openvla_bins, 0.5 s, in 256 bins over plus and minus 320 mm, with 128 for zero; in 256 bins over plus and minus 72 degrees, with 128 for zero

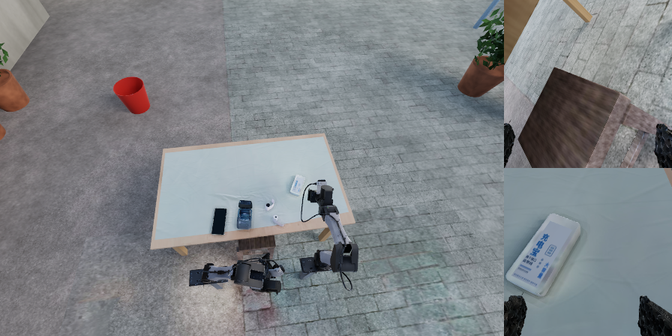R 374 133 1367, -2 -33 94, 100 -2 1, 75. L 118 551 1391, 36 -46 81, 49 83 26, 93. Camera 1910, 0 -53 -85

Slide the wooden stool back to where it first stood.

128 128 128 128 128 128 202 110 150 177 135 93 147 255
